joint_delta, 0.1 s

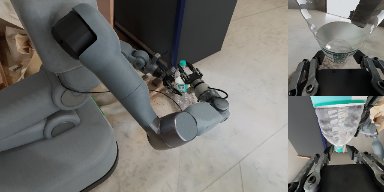R joints -39 47 -15 60 -117 -30 75, 476 -129 374, 20 97 12, -98 20 0, 46. L joints 37 -69 34 -74 -36 3 17, 473 -171 219, 38 -86 -35, -88 -46 16, 77. Camera -120 -661 993, 38 56 -74, 83 -56 0

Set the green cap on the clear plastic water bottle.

R503501500496500501507507 L500500500500500500500459
